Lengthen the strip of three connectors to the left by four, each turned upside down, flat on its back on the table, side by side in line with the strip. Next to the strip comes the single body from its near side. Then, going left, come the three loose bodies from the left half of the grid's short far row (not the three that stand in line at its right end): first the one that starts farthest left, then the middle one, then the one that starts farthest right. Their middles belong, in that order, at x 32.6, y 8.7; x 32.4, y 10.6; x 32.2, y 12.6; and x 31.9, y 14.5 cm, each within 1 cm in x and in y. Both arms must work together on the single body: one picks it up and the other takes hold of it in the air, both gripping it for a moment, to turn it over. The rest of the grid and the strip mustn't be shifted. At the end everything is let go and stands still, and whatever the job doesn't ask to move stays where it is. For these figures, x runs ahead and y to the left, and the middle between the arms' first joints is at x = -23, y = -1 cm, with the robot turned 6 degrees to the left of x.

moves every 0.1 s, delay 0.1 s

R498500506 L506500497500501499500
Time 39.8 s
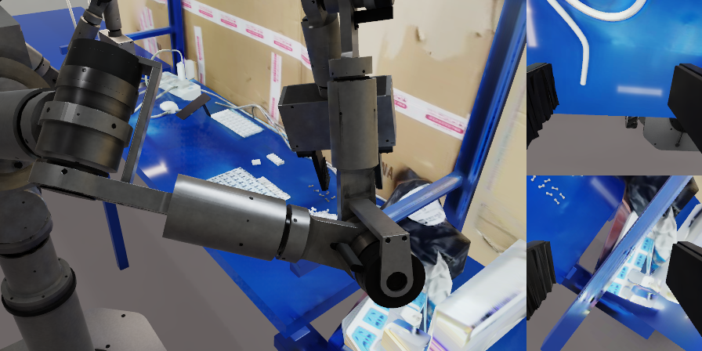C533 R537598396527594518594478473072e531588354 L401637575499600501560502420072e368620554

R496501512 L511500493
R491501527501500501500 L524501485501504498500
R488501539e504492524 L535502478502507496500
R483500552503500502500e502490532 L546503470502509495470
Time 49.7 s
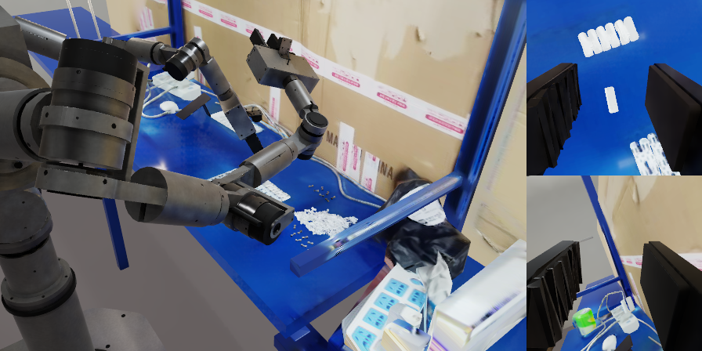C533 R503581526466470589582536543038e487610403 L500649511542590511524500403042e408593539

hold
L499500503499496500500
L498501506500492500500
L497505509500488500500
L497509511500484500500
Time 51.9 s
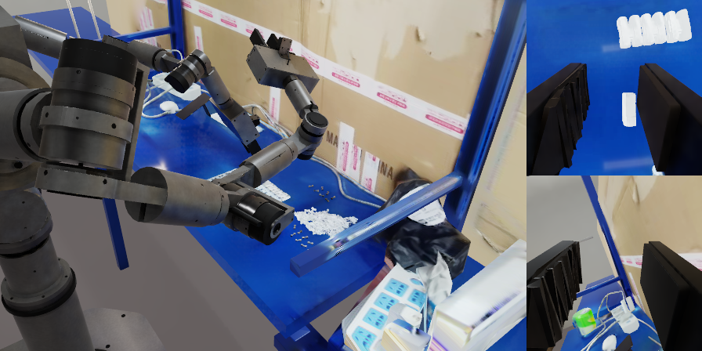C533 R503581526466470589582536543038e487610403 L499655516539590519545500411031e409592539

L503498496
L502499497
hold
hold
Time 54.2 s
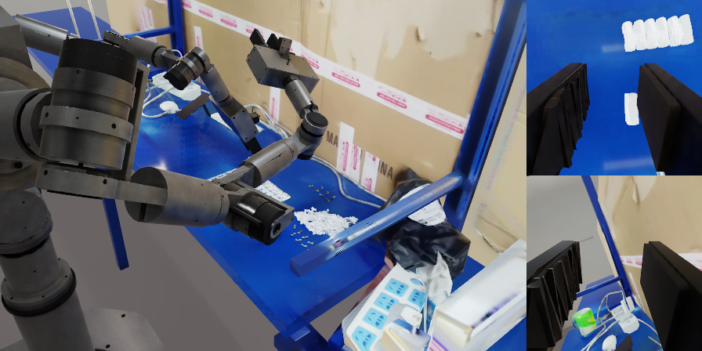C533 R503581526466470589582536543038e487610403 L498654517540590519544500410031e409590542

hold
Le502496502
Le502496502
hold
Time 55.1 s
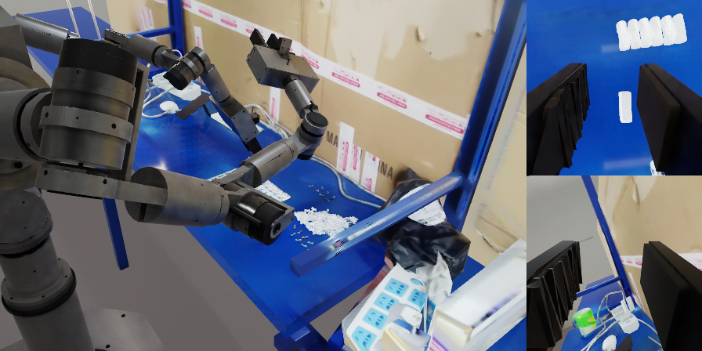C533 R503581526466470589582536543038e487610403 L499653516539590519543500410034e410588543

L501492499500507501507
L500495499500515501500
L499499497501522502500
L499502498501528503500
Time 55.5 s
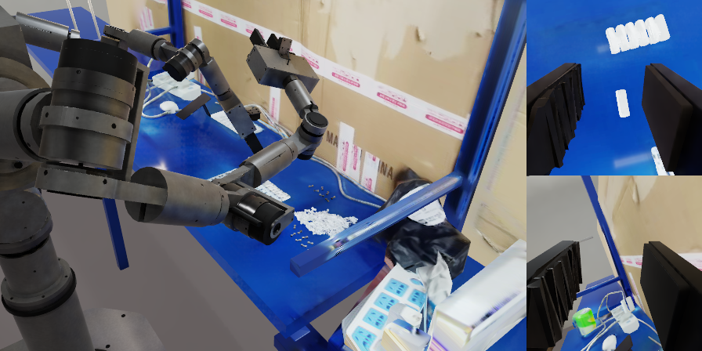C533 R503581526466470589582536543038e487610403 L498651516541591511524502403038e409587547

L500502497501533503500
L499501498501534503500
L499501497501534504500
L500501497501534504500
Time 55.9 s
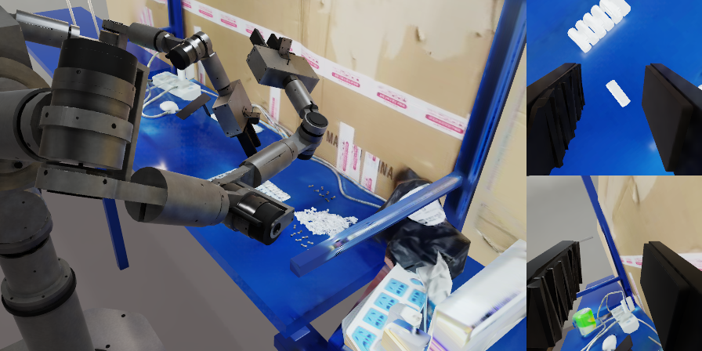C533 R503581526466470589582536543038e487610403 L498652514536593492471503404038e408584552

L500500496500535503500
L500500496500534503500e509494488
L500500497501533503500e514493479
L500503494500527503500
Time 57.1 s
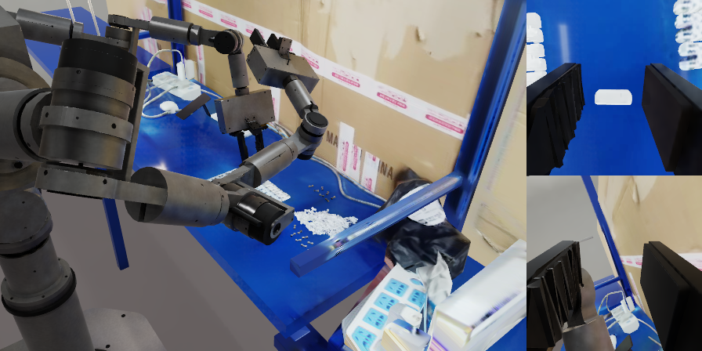C533 R503581526466470589582536543038e487610403 L497658512515595474413500450038e416579539

hold
L500500500500500500476
L500500500500500500476
L500500500500500500494
hold
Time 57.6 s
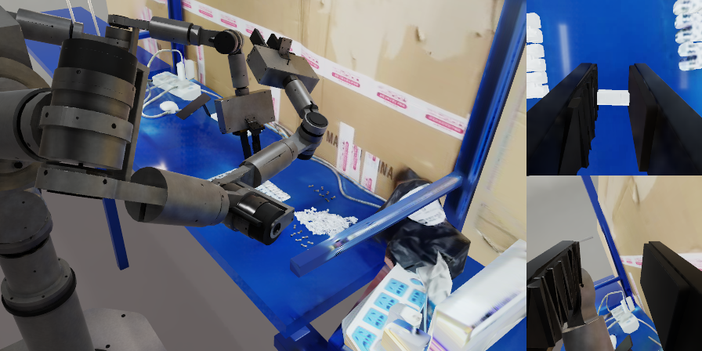C533 R503581526466470589582536543038e487610403 L497658511516595473413500451019e414580541

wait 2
L500500501497500498506
L500500501494500496500
L498500503487500493500
L497499504482500490500
L496500507476499487500
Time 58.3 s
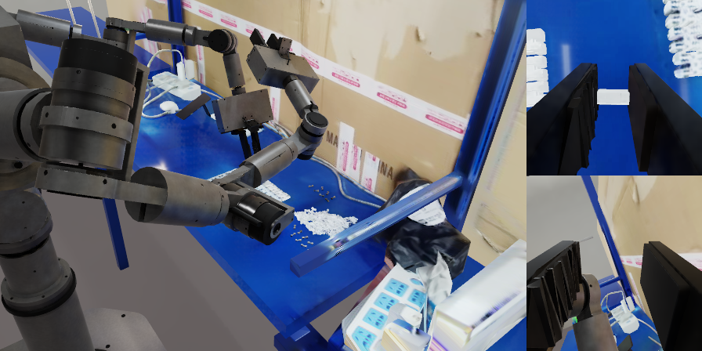C533 R503581526466470589582536543038e487610403 L497657512525587457413500451019e408586549

L497499505471500484500
L496500507474499486500
L497501505478498489500
L498501502485499493500
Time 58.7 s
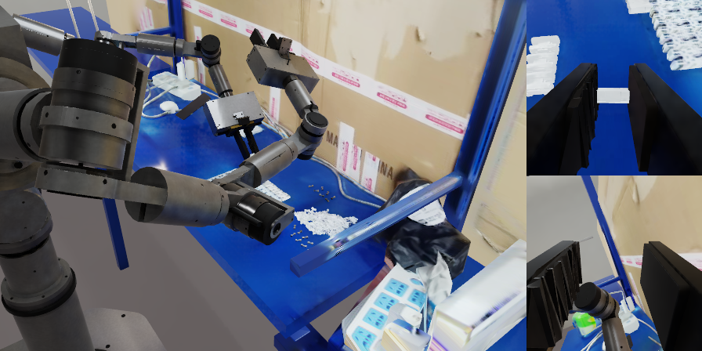C533 R503581526466470589582536543038e487610403 L497656514541558429413501451019e399595556

L500500500491499496500
L500500500496500498518
L500499500499500499518
L500499500500500499505
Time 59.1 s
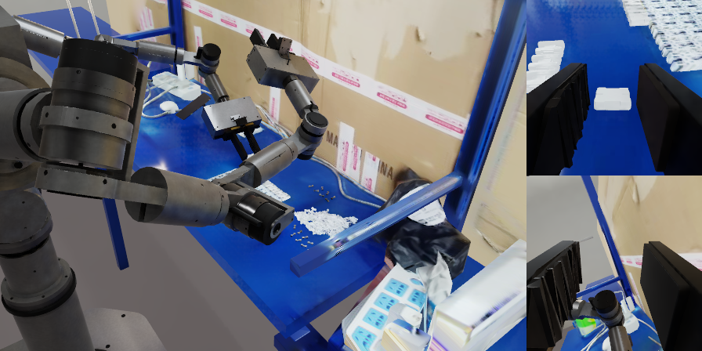C533 R503581526466470589582536543038e487610403 L496656514543550425413501451037e398597555

hold
hold
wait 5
L500497500
L500493500
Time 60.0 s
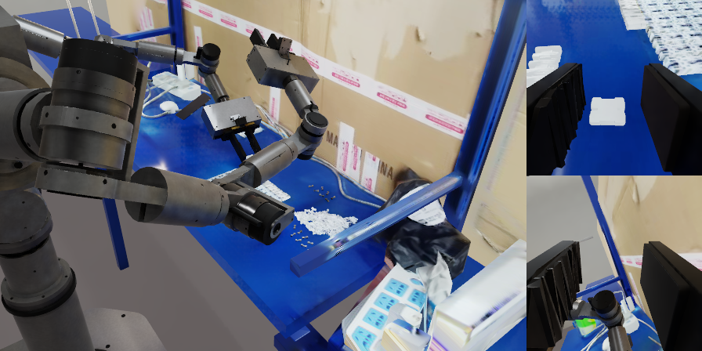C533 R503581526466470589582536543038e487610403 L496655514543550425413501451036e396598557

L501489500500495503500
L501486501501490505500
L499493502503483507500
L499499503503477509500
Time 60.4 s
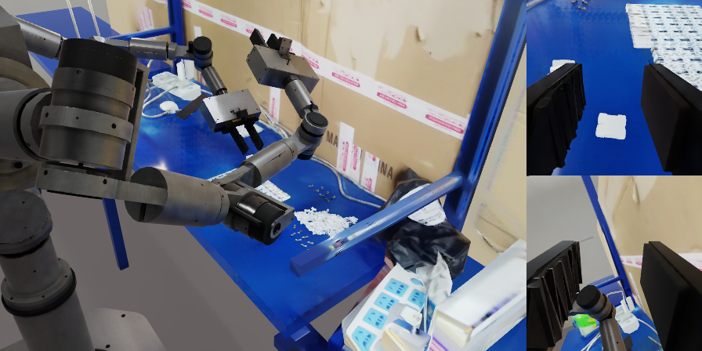C533 R503581526466470589582536543038e487610403 L498650514551554433423495437036e390600562

L497504503504476511500
L497502501503484507500
L499501501503485507500
L500501502502485506500e497504498
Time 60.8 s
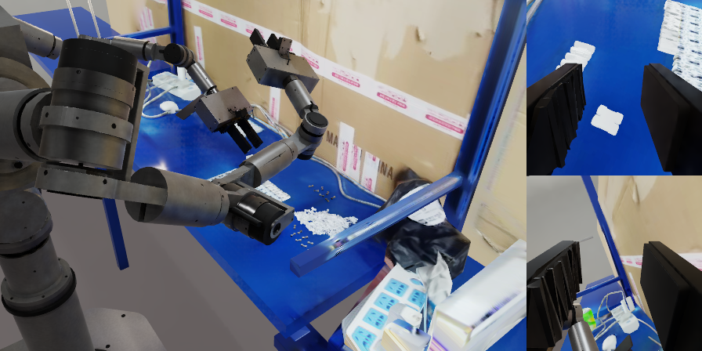C533 R503581526466470589582536543038e487610403 L497651516560564453447488416036e383601567

L501500501504480507500e500510490
L501500502503470512500
L502498501504467513500
L504497500504467513500
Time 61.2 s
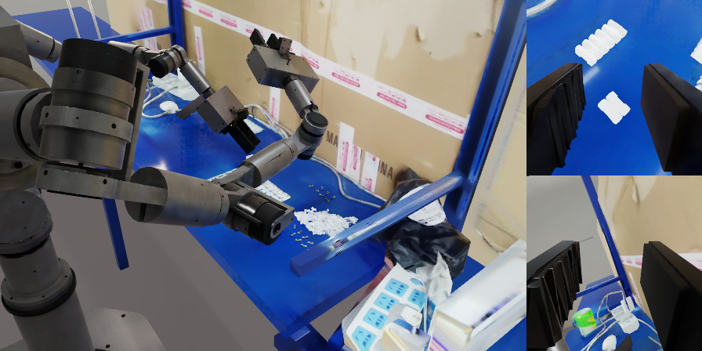C533 R503581526466470589582536543038e487610403 L498652517561578485492487401036e389602559

L504497499504469513500
L503497499504469512500
L503497498504473511500e536487458
L503497498503477509500
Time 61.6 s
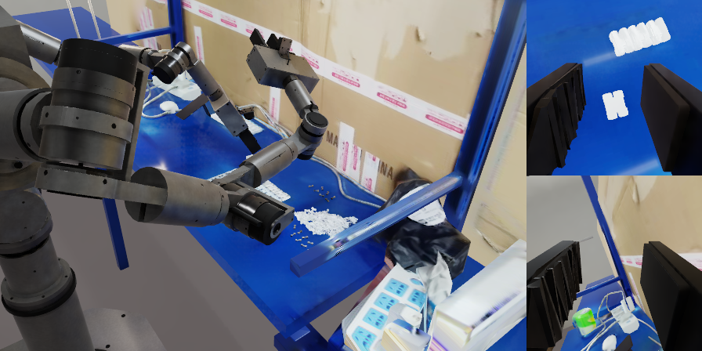C533 R503581526466470589582536543038e487610403 L498652518547587512533495406036e400600546

L502497498502484506500
L502498498501491504500
L501499499500496502500
hold
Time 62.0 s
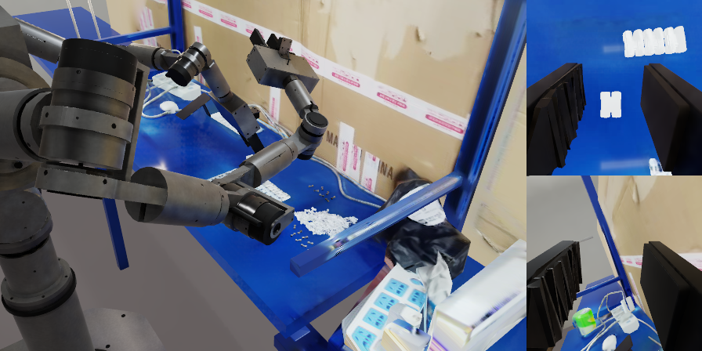C533 R503581526466470589582536543038e487610403 L499651518539590521548499412036e408595537

Le503493505
Le503493505
L501499502
hold
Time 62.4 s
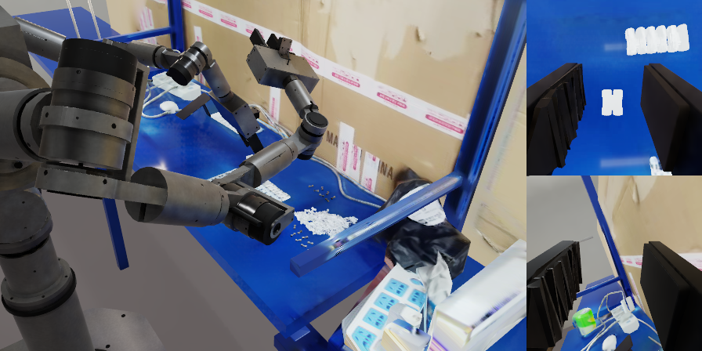C533 R503581526466470589582536543038e487610403 L498651518538590521549500413036e409594538

hold
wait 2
L500502501500500500490
L500504501500500500490
L500509501
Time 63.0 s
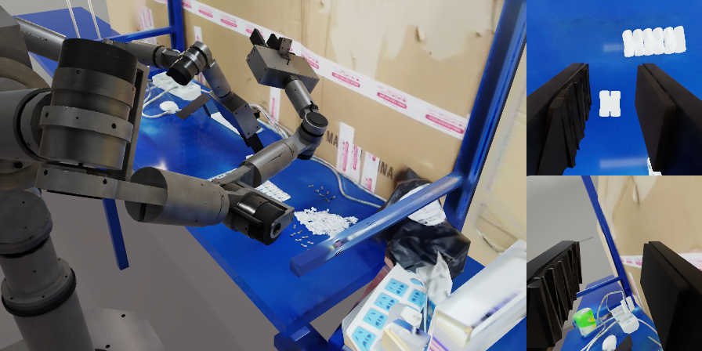C533 R503581526466470589582536543038e487610403 L499652518538590520548499412026e408594537

L500513501
L499514501
L500513500e500498504
L500509500e501495505
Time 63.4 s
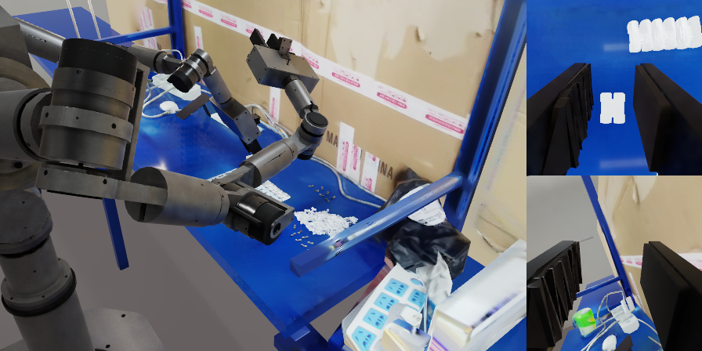C533 R503581526466470589582536543038e487610403 L498658517538590520548499412026e408595538

L500504502
hold
hold
hold
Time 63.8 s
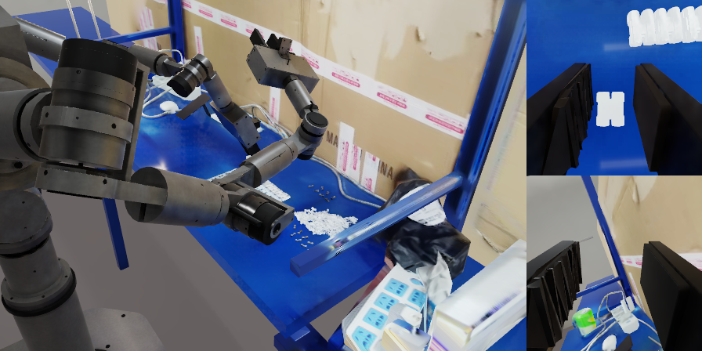C533 R503581526466470589582536543038e487610403 L499658518538590521548499412026e408594538

hold
L500500501500501500484
L500500501501501500484
hold
hold
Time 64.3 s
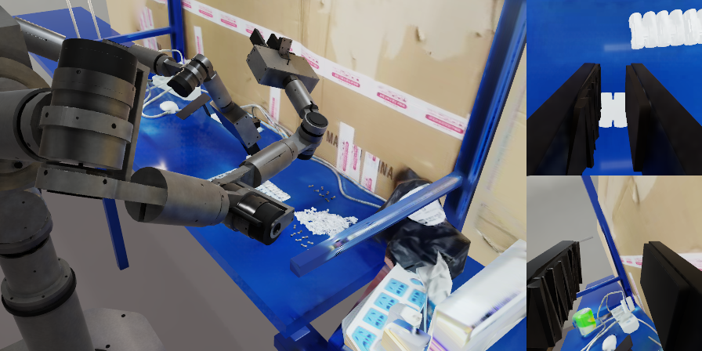C533 R503581526466470589582536543038e487610403 L499658518538590521548500412015e408594539

hold
L500500500500500500506
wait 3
L500496500
L500491500
L499481502494499498500
L499473505490498496500
L498470512483496492500
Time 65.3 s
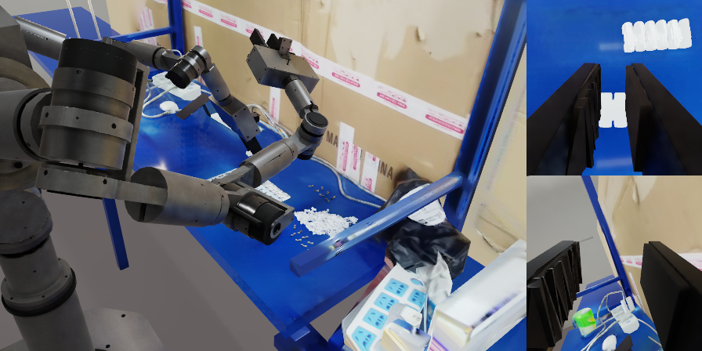C533 R503581526466470589582536543038e487610403 L499651519541590515548492413015e405594545

L497470514476495490500
L495468520472494489500
L495465520469493487500
L495465521468493487500
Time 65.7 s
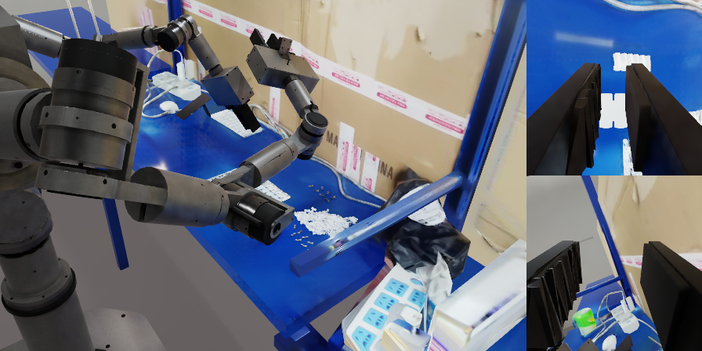C533 R503581526466470589582536543038e487611402 L497637525556581483551450429015e392599559

L495465520467493487500
Re505499498 L496465518467493487500
Re506499498 L496465517468493488500
L498464515467493488500
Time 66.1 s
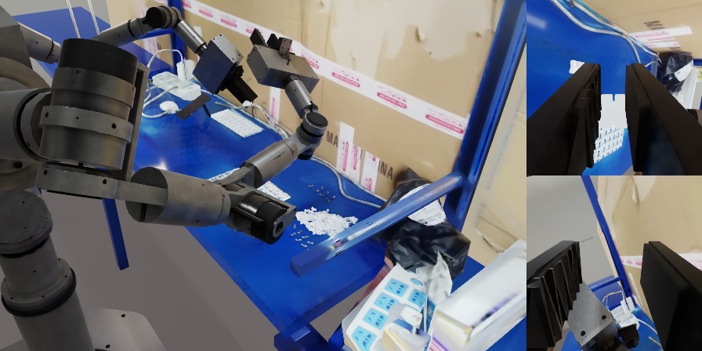C533 R503581526466470589582537543038e488611402 L496618533574548452540412474015e375609565

L499464514467493487500e479526484
R499501502 L499465512467493487500e484527476
R497502504 L500464510467494487500
R493505509 L500466510469494488500
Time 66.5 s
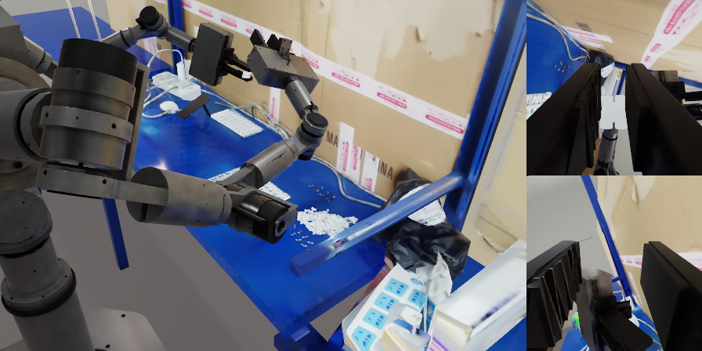C533 R504581527466470589583536543038e488610402 L496604537583512446525405517015e369617559

R490507513 L501468509470494488500
R490506512 L501475506477495491500
R491505510 L501482505483497494500
R495503506 L500490502490499496500
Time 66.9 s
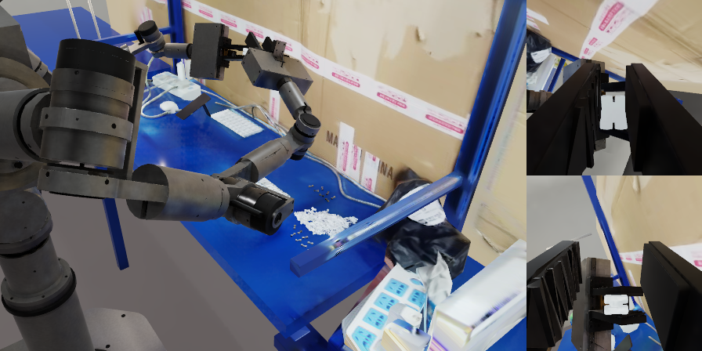C533 R499584532466471589583536543038e486609405 L496593540586482453510415551015e367623549

R498501503 L500496501496499498500
hold
hold
hold
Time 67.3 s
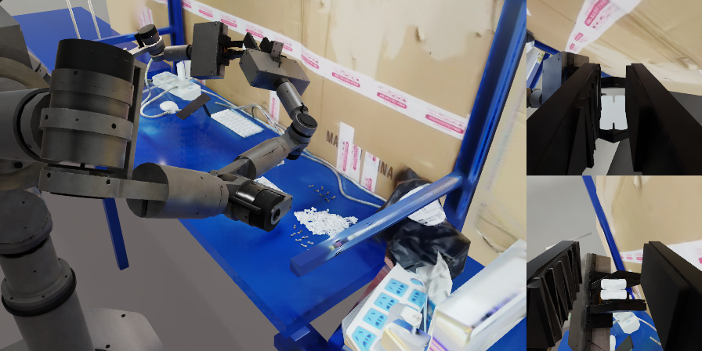C533 R499585533466471589583536543038e486608406 L496593540586480454509416553015e368624547

hold
R499501502
R498503503
R495504507500499500495
R492506511501499499495
R492505511
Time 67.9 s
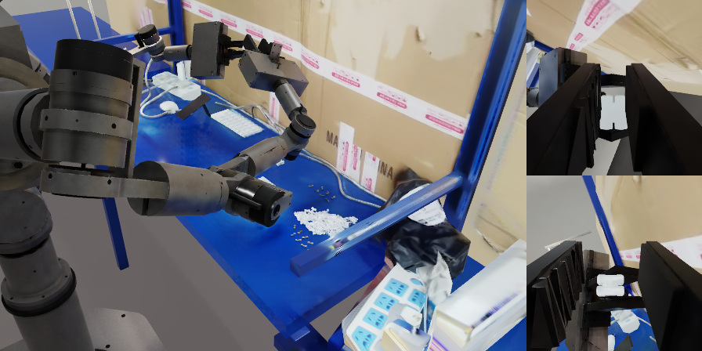C533 R497587535466470589583535544034e486606408 L496593540586480454509416553015e368624547

R492505510
R495503507
R497501503
hold
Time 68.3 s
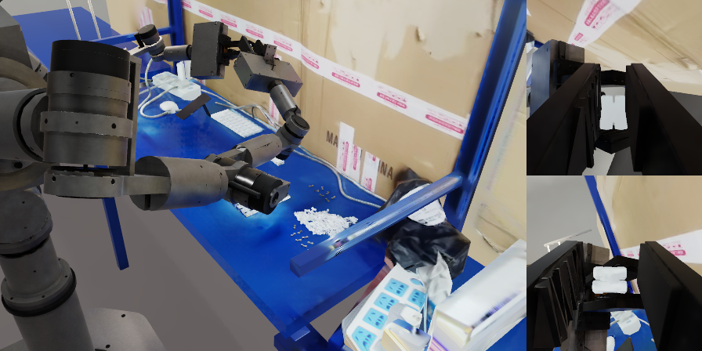C533 R495588538465470589583535544034e485604411 L496593540586480454509416553015e368624547

hold
hold
hold
R500500500500500500481
R500500500499500500481
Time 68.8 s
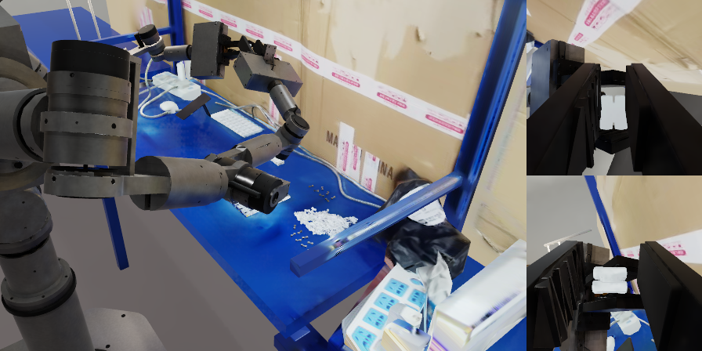C533 R495588538465470589583535544019e485603411 L496593540586480454509416553015e368624547

R500500500500500500495
hold
hold
hold
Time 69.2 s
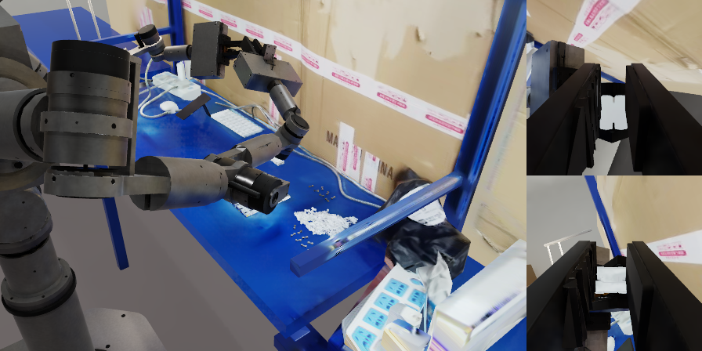C533 R495588538465470589583535544019e485604411 L496592541586480454508416553015e368624547

R500500500499500500507
hold
hold
hold
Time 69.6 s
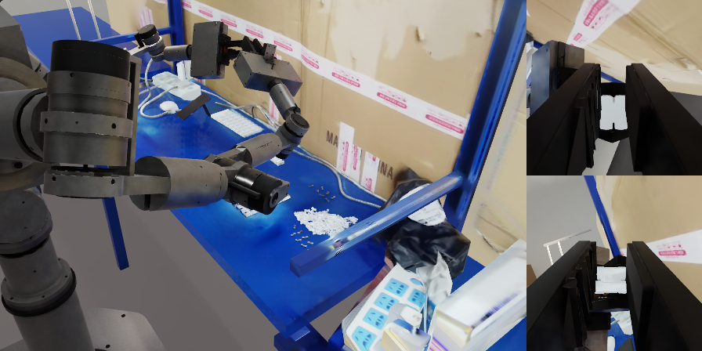C533 R495588538465471589583536544019e485604411 L496592541586479454508416553015e368624547

L500500500500500500515
L500500500500500500515
L500499500500500500505
hold
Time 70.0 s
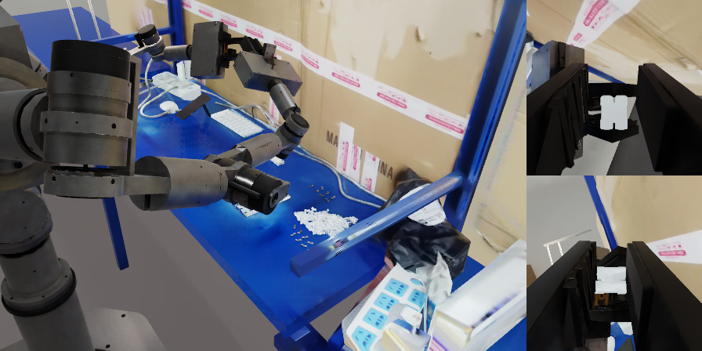C533 R495588538465471589583536544019e485604411 L496592541586479454508416553030e368624547

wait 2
R501500499 L497502504
R501499498 L494504507
R498506497498499496500 L490504515503498497500
R494514497495498491500 L487504521507496494500
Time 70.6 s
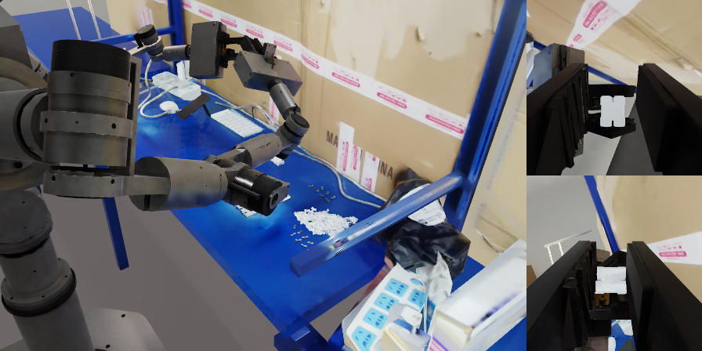C533 R494589538463474589583533544019e486605409 L493593545587478455504414550030e366625546

R489531499490498483500 L489499519513492488500
R484544501487497477500 L492494514517490484500
R487556498485496472500 L494491508520488481500
R492562495483496469500 L496489505523487479500
